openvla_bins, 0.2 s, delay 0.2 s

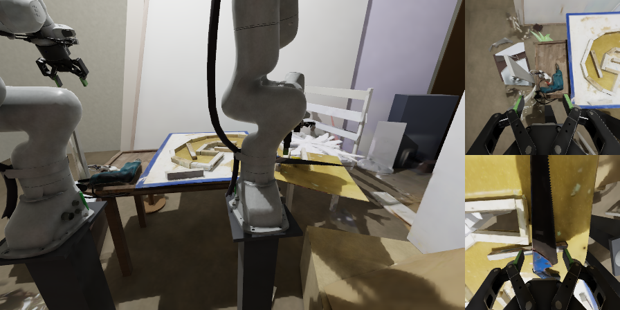R 256 -17 954, 0 93 38, -29 36 -89, 88. L -639 -280 807, -6 65 76, 99 -5 12, 88. Camera 414, 0 -93 -36

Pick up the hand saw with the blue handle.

128 135 131 128 128 128 255 128 128 128 128 128 128 255
